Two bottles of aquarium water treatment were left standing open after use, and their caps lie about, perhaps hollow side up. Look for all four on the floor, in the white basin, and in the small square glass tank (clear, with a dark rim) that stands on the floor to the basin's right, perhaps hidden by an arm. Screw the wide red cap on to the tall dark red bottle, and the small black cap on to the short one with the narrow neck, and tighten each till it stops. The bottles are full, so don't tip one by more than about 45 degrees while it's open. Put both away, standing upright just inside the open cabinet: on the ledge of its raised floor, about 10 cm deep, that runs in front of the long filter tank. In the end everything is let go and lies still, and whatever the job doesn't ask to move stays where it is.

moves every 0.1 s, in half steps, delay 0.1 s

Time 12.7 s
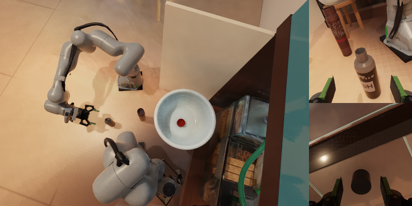C573 R518826208498600502538502408063e471663232 L401789312594526480474521406088e382734430

R505496503 L488534507476508488500
R505496503 L488526505478506489500
R505496503 L486522505478508489500
R505496503 L486520505480508487500e500506502
R505496503 L487518503480508487500e500502500
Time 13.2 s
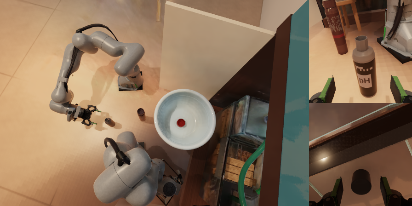C573 R518826208498600501539502408063e472663232 L401798314595518475473509404088e382740432

R503496503 L487516503482508488500
R504496501 L487516503484508490500
R504496501 L485516501486508490500
R502496500 L486512499488508491500e496488491
L486506497490508491500e496488489
